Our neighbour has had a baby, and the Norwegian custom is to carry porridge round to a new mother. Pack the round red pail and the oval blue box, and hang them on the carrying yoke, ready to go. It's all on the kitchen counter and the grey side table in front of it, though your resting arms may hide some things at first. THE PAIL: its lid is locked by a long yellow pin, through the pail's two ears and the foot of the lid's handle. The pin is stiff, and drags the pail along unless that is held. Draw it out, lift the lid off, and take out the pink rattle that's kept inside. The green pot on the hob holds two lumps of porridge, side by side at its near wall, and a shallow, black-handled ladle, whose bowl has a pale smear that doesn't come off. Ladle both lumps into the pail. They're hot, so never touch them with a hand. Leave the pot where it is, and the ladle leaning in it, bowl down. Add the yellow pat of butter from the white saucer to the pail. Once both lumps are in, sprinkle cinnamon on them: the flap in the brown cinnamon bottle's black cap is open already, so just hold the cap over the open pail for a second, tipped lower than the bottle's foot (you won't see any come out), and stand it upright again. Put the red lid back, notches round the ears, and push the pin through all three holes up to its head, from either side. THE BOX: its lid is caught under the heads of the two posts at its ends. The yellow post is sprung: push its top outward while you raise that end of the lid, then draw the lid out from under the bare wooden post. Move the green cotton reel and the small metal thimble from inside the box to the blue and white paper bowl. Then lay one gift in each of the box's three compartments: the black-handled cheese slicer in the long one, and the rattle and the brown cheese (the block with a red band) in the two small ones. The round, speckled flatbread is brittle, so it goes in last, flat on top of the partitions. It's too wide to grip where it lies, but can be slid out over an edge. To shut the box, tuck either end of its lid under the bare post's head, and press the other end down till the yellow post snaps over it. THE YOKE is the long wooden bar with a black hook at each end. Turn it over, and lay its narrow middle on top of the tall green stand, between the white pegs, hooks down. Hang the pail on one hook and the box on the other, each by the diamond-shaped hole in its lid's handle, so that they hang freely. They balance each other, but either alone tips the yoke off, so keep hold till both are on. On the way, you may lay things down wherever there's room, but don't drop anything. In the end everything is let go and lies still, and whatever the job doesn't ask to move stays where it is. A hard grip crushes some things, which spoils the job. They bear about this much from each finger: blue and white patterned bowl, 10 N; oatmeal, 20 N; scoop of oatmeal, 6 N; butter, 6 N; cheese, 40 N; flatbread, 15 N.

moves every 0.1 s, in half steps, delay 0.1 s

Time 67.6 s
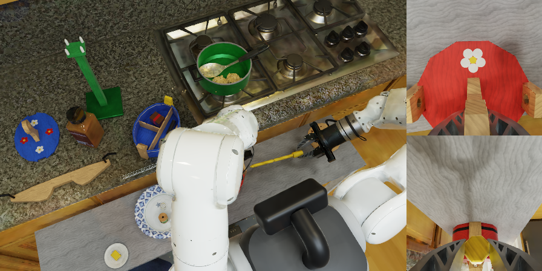C563 R583750361426564480527501404018e640635334 L519745342500600500404500472014e500606293

R505500503e516510485
hold
hold
hold
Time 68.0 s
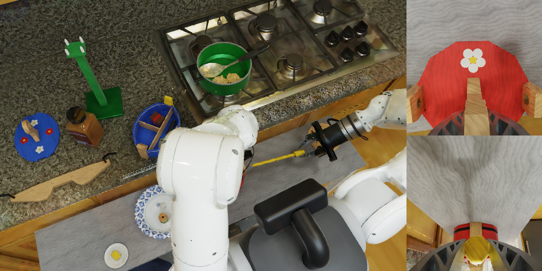C563 R584750361426564480527501404018e641637333 L519745342500600500404500472014e500606292

hold
L500480500
L500460500
L497430501
L494412499e473470450
L473428496502492501490e466474451
